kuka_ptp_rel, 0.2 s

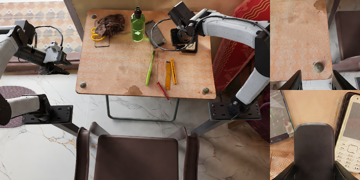R joints 41 99 68 -39 12 31, 311 -177 80, 38 5 -93, 13 -99 0, 45. L joints 0 67 48 -78 44 99, 148 285 152, -7 -70 -71, -100 9 0, 37. Camera -219 15 886, 34 1 -94, -2 -100 -2

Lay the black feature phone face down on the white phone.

R: PTP_REL {A1 -4.49, A2 0.23, A3 -0.43, A4 -0.07, A5 1.12, A6 3.01}
R: GRIP(38.6)
L: GRIP(35.6)
